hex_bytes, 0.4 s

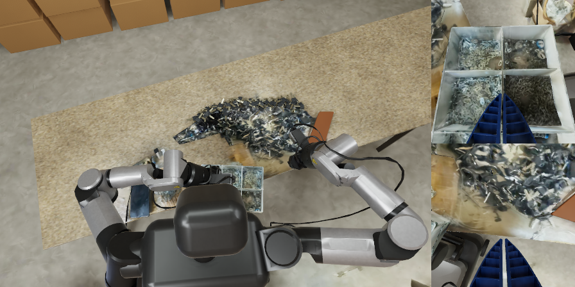R 285 1057 355, -15 94 30, 89 0 46, 4. L 32 1097 253, 68 73 -4, -7 1 -100, 2. Camera 1171, -2 93 37, 100 2 0

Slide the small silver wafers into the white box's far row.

800800800800800800F9277375177285E7F1786FFF
